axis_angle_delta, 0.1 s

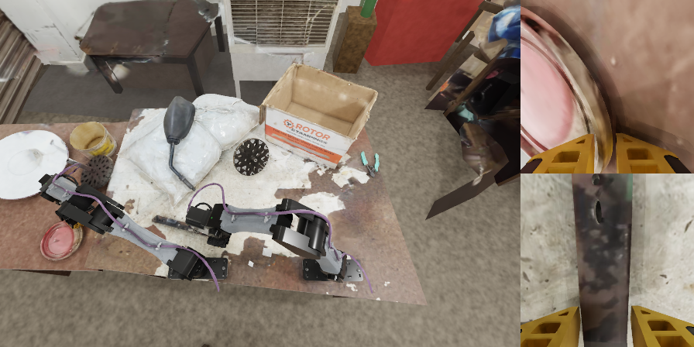R 110 159 69, 3 13 -99, 97 -24 0, 29. L 160 730 16, -40 27 -87, 69 -53 -49, 9. Camera -88 16 950, 46 1 -89, 1 -100 0

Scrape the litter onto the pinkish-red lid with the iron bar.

right position: 0.5 -3.0 3.0; rotation: 0.97 -0.25 0.06 5.4; gripper: 0.0
left position: 0.3 -0.9 3.4; rotation: 0.43 0.42 -0.80 1.2; gripper: 0.0
